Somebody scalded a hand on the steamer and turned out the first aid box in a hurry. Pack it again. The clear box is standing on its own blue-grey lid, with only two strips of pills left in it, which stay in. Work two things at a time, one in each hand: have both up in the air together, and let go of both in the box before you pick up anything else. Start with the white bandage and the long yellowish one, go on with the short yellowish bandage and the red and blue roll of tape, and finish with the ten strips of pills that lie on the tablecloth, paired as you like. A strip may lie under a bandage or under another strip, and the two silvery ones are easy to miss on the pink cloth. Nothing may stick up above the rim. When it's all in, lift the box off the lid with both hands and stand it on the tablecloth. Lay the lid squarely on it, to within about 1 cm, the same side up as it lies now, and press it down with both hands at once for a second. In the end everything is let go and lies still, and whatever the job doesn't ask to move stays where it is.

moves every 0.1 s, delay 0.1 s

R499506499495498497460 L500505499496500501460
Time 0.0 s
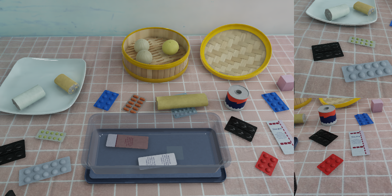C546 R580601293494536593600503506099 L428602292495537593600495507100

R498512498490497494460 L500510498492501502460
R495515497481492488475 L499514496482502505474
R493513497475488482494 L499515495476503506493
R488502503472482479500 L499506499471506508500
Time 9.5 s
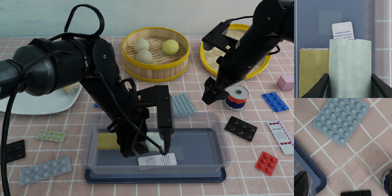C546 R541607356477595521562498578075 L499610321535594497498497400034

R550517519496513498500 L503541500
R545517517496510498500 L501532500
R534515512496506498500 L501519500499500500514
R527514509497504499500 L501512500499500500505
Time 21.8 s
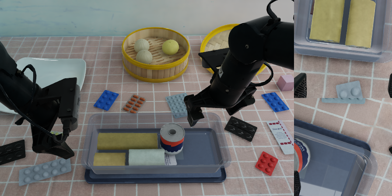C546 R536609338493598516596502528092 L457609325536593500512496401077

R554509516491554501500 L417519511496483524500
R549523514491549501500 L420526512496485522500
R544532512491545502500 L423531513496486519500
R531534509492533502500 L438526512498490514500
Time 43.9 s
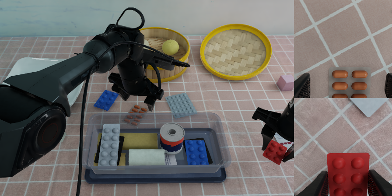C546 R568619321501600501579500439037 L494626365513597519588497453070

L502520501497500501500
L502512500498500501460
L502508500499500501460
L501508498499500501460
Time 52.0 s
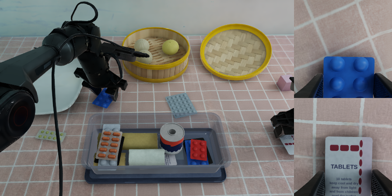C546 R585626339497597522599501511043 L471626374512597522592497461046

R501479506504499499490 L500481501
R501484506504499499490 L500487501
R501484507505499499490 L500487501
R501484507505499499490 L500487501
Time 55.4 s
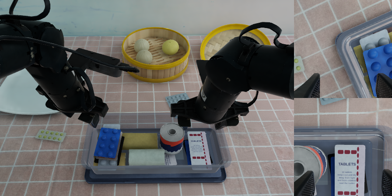C546 R527608334499596528600500504073 L463604335513597521588499452052

R495511550498488499506 L468518509497554502500
R495528549497486499500 L470525508497555503500
R494535549497485499500 L471528507497555503500
R494538545498487499500 L469533508497554503500
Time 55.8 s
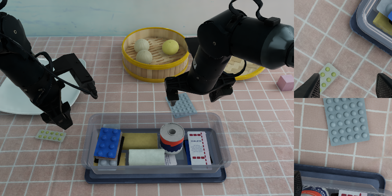C546 R524609351495596528598500518088 L452608339519598509545500411052

R495538540498489499500 L466537508497553503500
R496531530498493500500 L470536507497542501500
R498525522498495500500 L475532505498531500500
R500516511 L486521502498517500500
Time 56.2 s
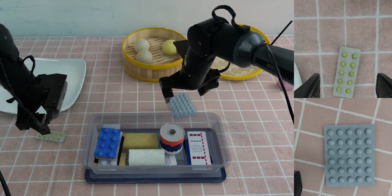C546 R522620364493596527596499529088 L441618342517599497493499400052

R501510505 L495512500498508499500
R501507501 L500507499499503499500
R501506501 L501506499
R501506501 L501506498
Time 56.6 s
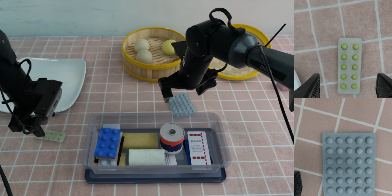C546 R522621366493596526595499531088 L439621343517599496484498401052

R501506500 L501506498
R502506500 L501506498
R502504500 L500505499
R501502500 L500503499
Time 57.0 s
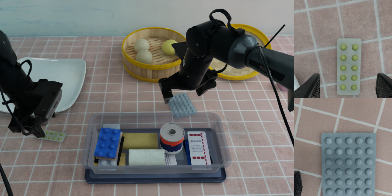C546 R522622366493596525595499531088 L439622342517598495483498402052

hold
hold
hold
R499510502500501500500 L502511498
R499521504 L503521496
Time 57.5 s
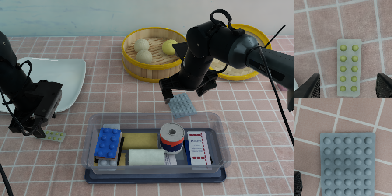C546 R522623366493597525595499531088 L439623342517598495483498402052

R498526505 L504526497
R498527506 L504525499
R499521505 L504519500
R500516504 L504514501
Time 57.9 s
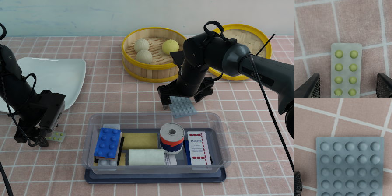C546 R522631367493597524595499531088 L439631341517598494484497401052

R500509503501501501460 L504508501500500500460
R501507502501501501460 L504507499499500500460
R501508499500501500460 L503508500500500500463
R501508498499501500460 L503508500500500500473
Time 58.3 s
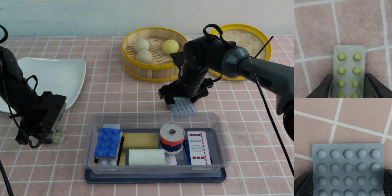C546 R522632369492596526595500530066 L439631341518598494484497401028

R500507498499501500460 L503508500499501500473
R500508498499501500460 L503508500499501500473
R501500498 L503502499
R501492498 L503497499
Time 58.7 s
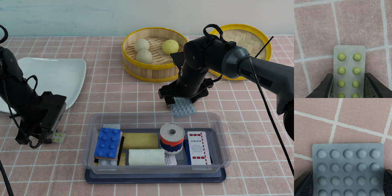C546 R522632369492596526595500530066 L439631341518598494484497401028

R501473497501501500490 L503484499
R501454497502501501490 L503471500
R499442497504501502490 L502462500501500500490
R497434499506501503490 L501455501
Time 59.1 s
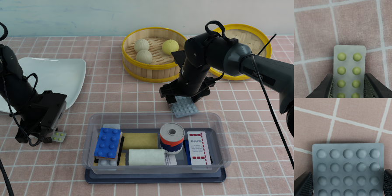C546 R522630367493597525596500530066 L440630341518598493483496401028

R496448502506501503490 L499466501
R497466501504500502490 L499478500
R497479500503500501490 L499487499
R497484500 L499489500
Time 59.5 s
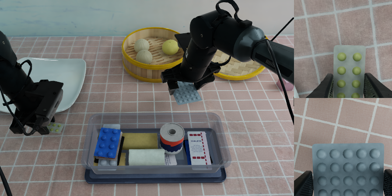C546 R522617368491596528596500528066 L440621341519598494484497401028

R498484500 L499489500
R498484501 L499489500
R498485501 L499491501
R498489501 L499494501
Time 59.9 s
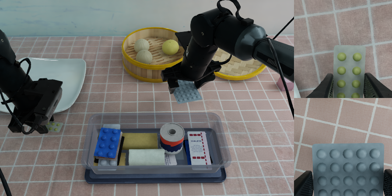C546 R522615368491595529596501528066 L440620341518598495484497401028

R499494500 L500497501
R500498500
hold
hold
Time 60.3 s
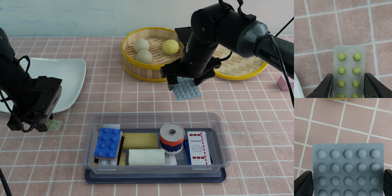C546 R522613368490595530596501528066 L440618341518598495484498401028

hold
R492495488 L500498500
R483489475499502500490 L500496500501500500490
R469488455498504500490 L500494500502500500490
R460492441498506500490 L500492500503500500490
R456498433497507501490 L500492500503500500490
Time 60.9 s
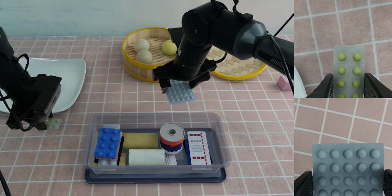C546 R517609361491595531596501526066 L440617342518598496484499401028

R455502432498508501490 L500492499503500500490
R459508440498507501490 L501492498503499500490
R463511447499506501490 L503492497
R475521464498504500490 L505494497
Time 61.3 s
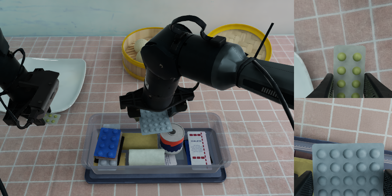C546 R499608336494596528598501519066 L440613342518598500484503401028

R486529479498502499490 L508494497501499499490
R495528492 L511495495
R500528499498501497490 L513495494
R501522500498500497514 L518497492499498499490
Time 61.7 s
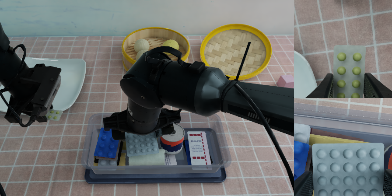C546 R494614328494596528599501516066 L442609342518598503484506401028

R502515501498500498506 L522499491498498499490
R501502501 L528501489498497499490
R501493501 L533502489498496499490
R510483499 L545503486497495499490
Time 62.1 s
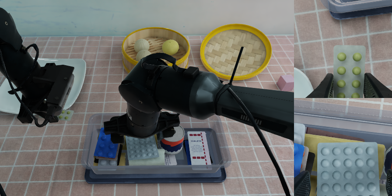C546 R494616328495596527599500516072 L449608340519598503486506401028

R520475498 L555504485497494499490
R541480496497502503460 L568504482497492499490
R560490496496504507460 L577504481497491499490
R573502495494507511473 L577505481496491499490
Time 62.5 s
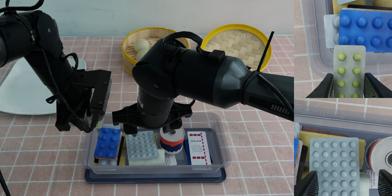C546 R502608327494596526599502515047 L470608334519598499492501400028

R575506497495508515492 L576506484497492500490
R573506496496507515500 L557518490497494501490
R571505496497506515500 L540528493498495501490
R556504497498504511500 L519529498499497501490
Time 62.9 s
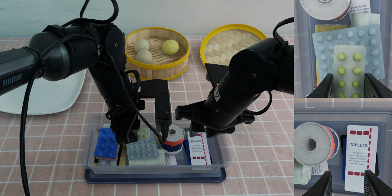C546 R525608326484596522599515506029 L492609327519598497497498400028

R541503498499502507500 L508526503
R521502500500500504500 L501519502500499500514
R508502500 L499514502500499500505
R502503500 L499510501
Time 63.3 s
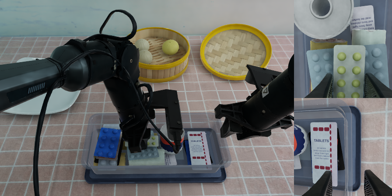C546 R541607325476595521597524503029 L497615327518598498500497400033

R501503500 L499508501
R501503500 L499508500
R501503501 L499508500
R501502501 L499507500
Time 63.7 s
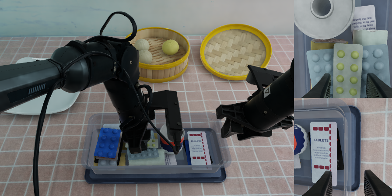C546 R541608325475595521597524503029 L497616327518598498500498400033

L499495500
L500484500
L489473499498492500500
L479465499497484499500
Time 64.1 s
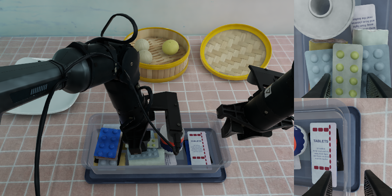C546 R542608325475594522597525503029 L497616327518598497501497400033

L469471499495468498500
L466480499494456497500
L467490497492449495500
L470496496492446493500
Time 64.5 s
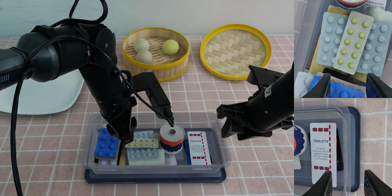C546 R542608325475594522597525503029 L487609327520598498535491407033

L473496498494445492500
L474496500496445491500
L472495501498444490500
L470496502499444489500
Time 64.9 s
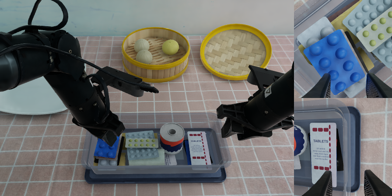C546 R542608325475594522597525503029 L476609325525597505582482446033

L469496502500452490500
L469496502501460492500
L480495502502475495500
L491495502502488497500
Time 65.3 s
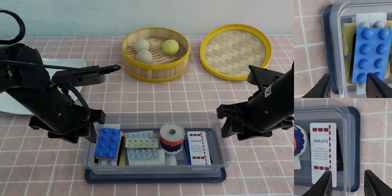C546 R542608325475594522597525503029 L466610325527595516596475490033

L498494502502495498500
L500495502
L501495501
L501495501
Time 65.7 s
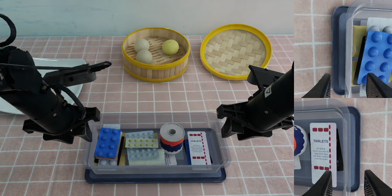C546 R542608325475594522597525503029 L464609325526594520596473500033

L501496501
L500498501
hold
hold
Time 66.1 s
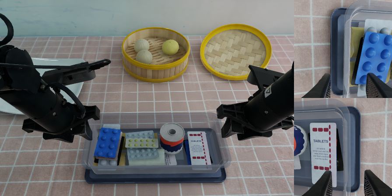C546 R542608325475594522597525503029 L464608325527594521596472500033

hold
R497512503 L502511505500500500495
R494524507 L505523509500500500495
R493528508 L507528509
R492525506 L507529506
R494514503500500500470 L505519502499502501472
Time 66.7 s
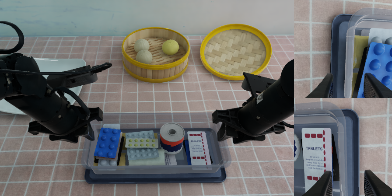C546 R541615327475595521597525502029 L465614328527594522596472503029

R495506501500500500470 L504511500500503501472
R496501500500500501486 L502506499499503501487
R498502499499500500494 L501506498499502501495
R498502499499500500494 L500506499499502501495
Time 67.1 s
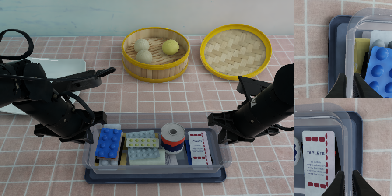C546 R540617328475594522597525503006 L466616329528593523596471501006

R498502499499501500494 L500506499499502501495
R499496499 L500500499
R499490499 L500494499
R499481499 L500485499
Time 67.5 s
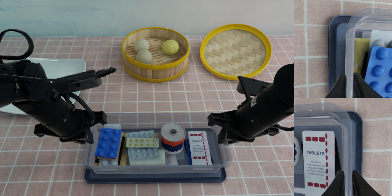C546 R540617328475594522597525503006 L466616329528593523596472501006

R499473500 L500477498
R499475502 L500478500
R499479504503501501495 L500481504
R498482505504500502495 L500485505
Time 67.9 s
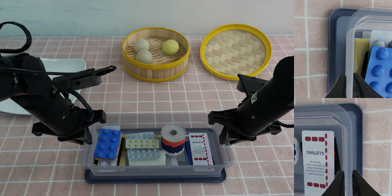C546 R540615326476596517597524502006 L466614327527595519596472502006

R499484505504500502495 L500487504
R499484505504500502495 L500487504
R499484505504500501495 L500487504
R499487505504501501495 L500489504
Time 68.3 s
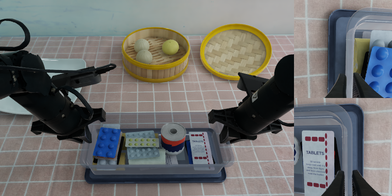C546 R539613326476595518597524502006 L466612327527594519596472501006

R499491504503500501495 L501494503
R499495502 L500498501
R499497502
R499498502
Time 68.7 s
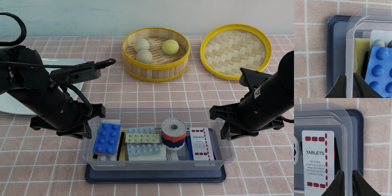C546 R540611327476595520597524502006 L466610328527594521596472500006

R499498502
R499498501
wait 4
R499499509 L500500508
R499498517 L500500516
R499499533 L501500532
R499502544 L500502543
R499503554 L500503552
